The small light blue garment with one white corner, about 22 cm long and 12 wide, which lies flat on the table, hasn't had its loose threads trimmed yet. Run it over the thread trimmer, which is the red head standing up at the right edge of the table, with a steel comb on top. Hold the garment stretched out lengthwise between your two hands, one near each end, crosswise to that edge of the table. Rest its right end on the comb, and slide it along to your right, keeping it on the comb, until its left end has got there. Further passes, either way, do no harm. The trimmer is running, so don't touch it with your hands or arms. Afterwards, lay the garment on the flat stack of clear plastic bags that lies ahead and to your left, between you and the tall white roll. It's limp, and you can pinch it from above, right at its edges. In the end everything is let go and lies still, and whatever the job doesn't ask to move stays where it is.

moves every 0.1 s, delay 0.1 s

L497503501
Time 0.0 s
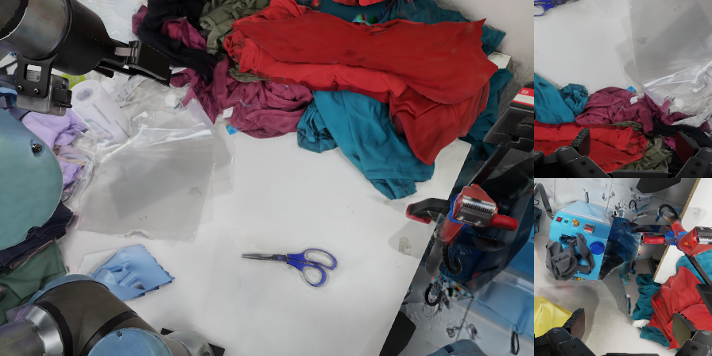C559 R606584298513589544405498531087 L444585346511589544404498528087

L489512503498497501500
L477524506496494502500
L464538507494491502500
L450549506492490502500
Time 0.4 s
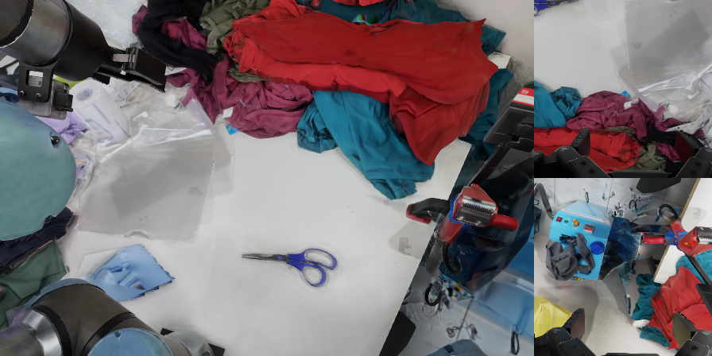C559 R606584298513589544405498531087 L438591347508590542403497523087

L439559501490487501500
L430566494489485501500
L424572484489484500500
L420575472488483498500
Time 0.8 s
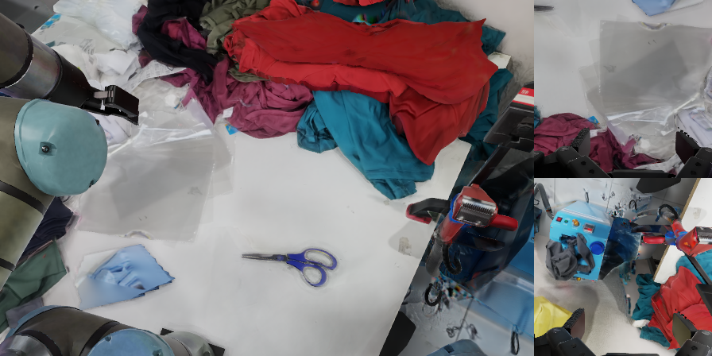C559 R606584298513589544405498531087 L415613347500595531400498506087

L421577459488482496500
L426576447488481494500
L435572437490482493500
L446567431491482492500
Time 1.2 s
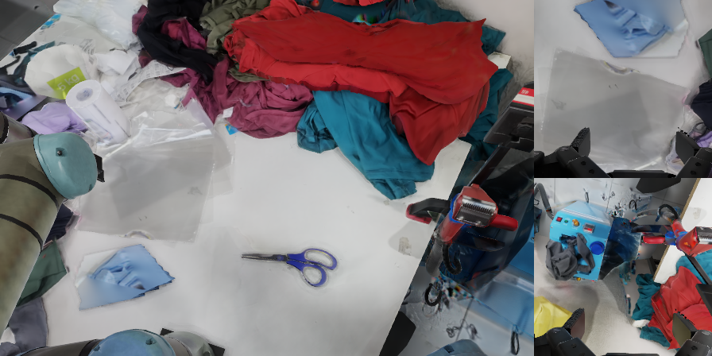C559 R606584298513589544405498531087 L387641331500599516401502483087

L458561429493483492500
L470554432494485491500
L481545438496487492500
L490536449497489493500
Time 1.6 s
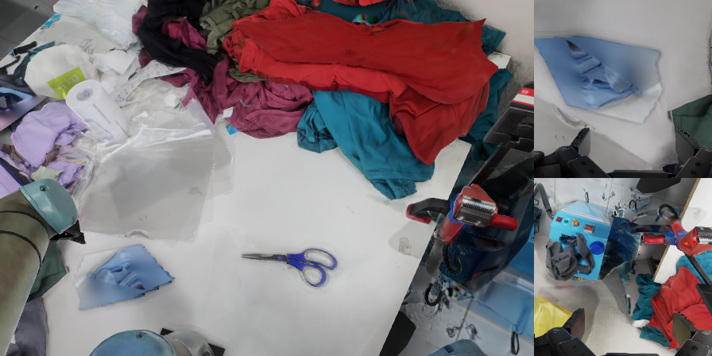C559 R606584298513589544405498531087 L372663305508599508408510462087

L495526461499491495500
L498516477499495497500
L499506490
L500502498
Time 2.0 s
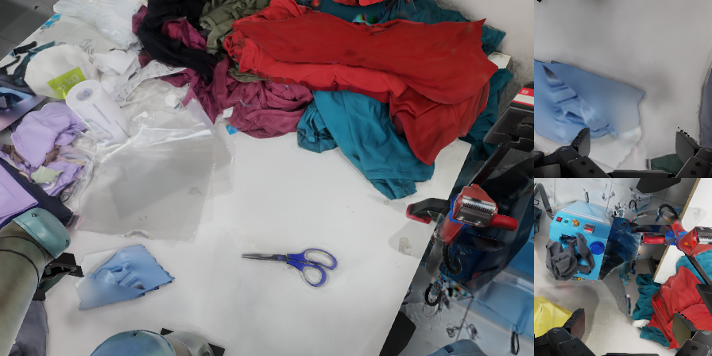C559 R606584298513589544405498531087 L370672292513599507413515453087

hold
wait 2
R496502502
R486507506499497500500
R470515510498493501500
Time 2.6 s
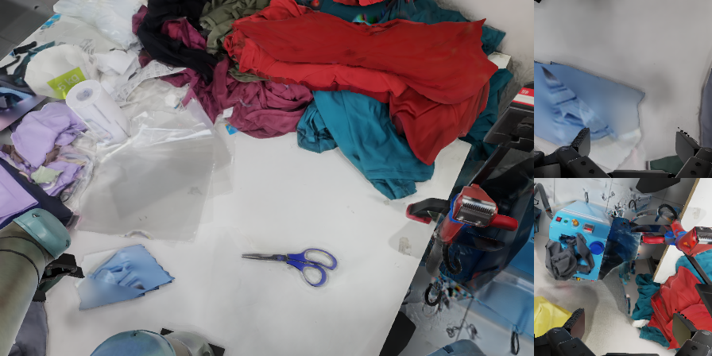C559 R605585298513589544405498531087 L370672292513599507413515453087

R455522514498490501500
R441528515497488501500
R431533513497486501500
R423536507496484500500
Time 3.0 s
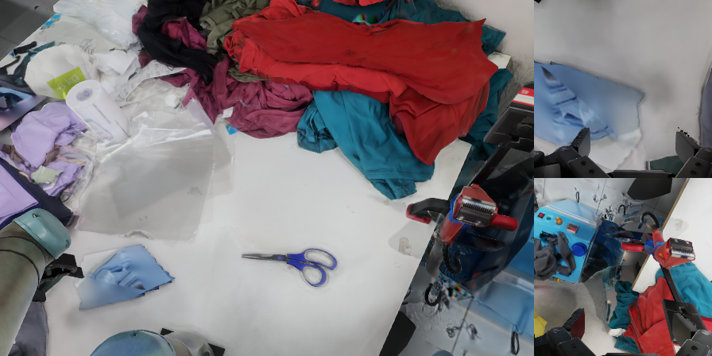C559 R587593303506591542402498518087 L370672292513599507413515453087

R420538501496483500500
R419538494496483499500
R422538487497484499500
R428535481497485499500
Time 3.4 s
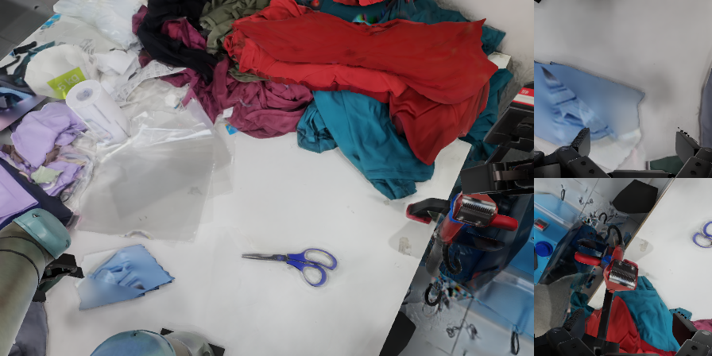C559 R558607303497593538400498497087 L370672292513599507413515453087

R438531479498486499500
R450526479498488499500
R463520482499491498500
R478512488499495499500
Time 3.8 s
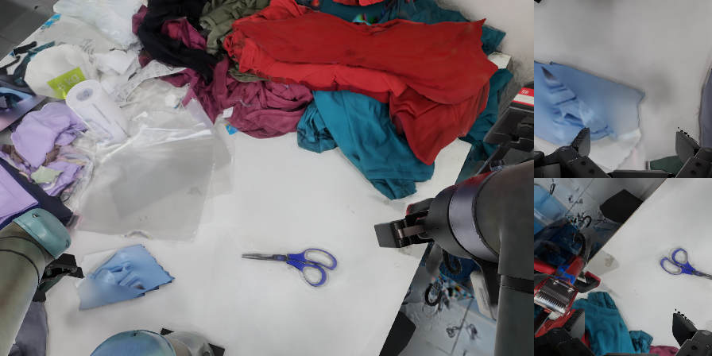C559 R536618296492594534402499480087 L370672292513599507413515453087

R491505495
R498501499
hold
hold
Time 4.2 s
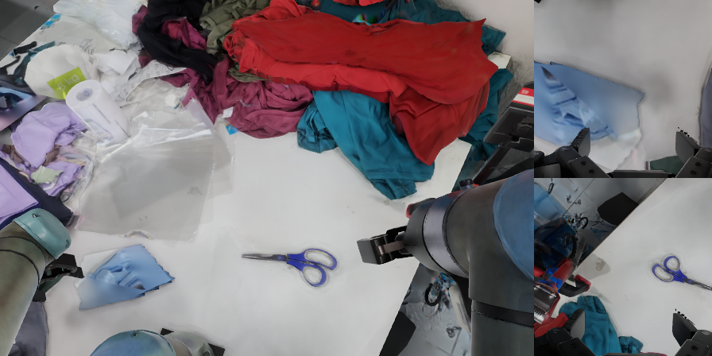C559 R532621294492594533403500477087 L370672292513599507413515453087

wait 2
R498499502
R492498506499498500500
R483497514497495501500
R472496522496493502500
R460498528494491502500
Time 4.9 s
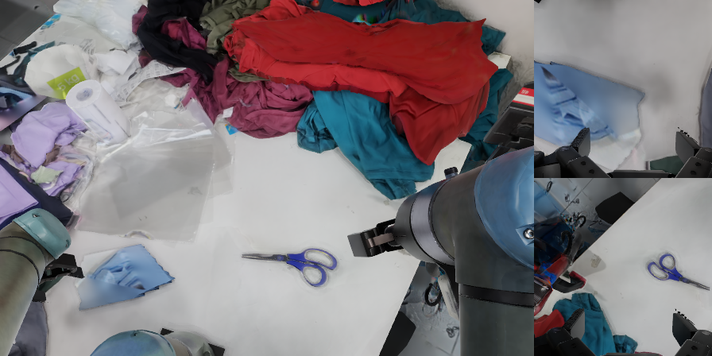C559 R528620297490595531404499473087 L370672292513599507413515453087

R447502532493490502500
R435509535492488502500
R423516535492487501500
R411526531491486501500
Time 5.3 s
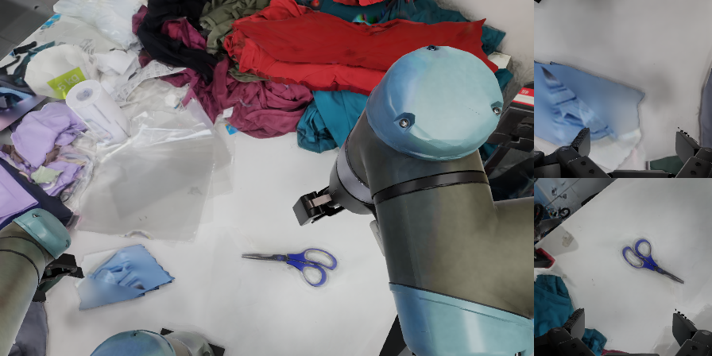C559 R507621308484597521408493461087 L370672292513599507413515453087

R401536523491486500500
R394546513491486499500
R390555502491486498500
R391562490491486497500
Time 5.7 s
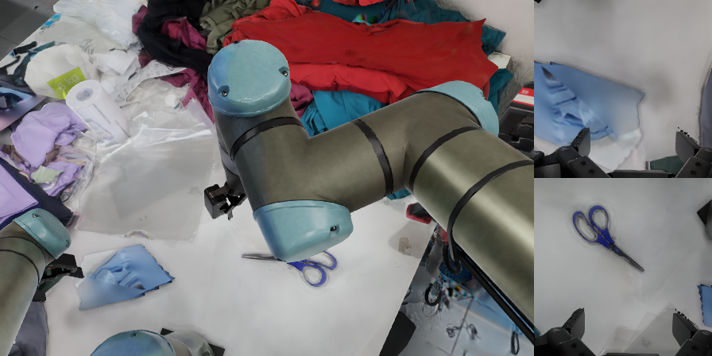C559 R471635316482598506417488446087 L370672292513599507413515453087

R396566479492487497500
R406566470493488496500
R419563466495490497500
R434555467496492497500
